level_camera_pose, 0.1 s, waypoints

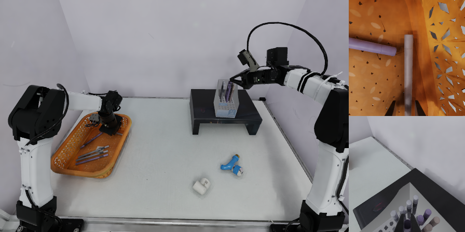R 268 394 703, -70 42 58, 65 3 76, 7. L -292 647 612, -6 95 29, 35 -25 90, 22. Camera 668, 1 66 75, 100 -1 0
R567598426430542558565503576007 L427662403494595529535475590022

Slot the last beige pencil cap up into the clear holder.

R567598426430542558565503576000 L427663404494595530535474590020
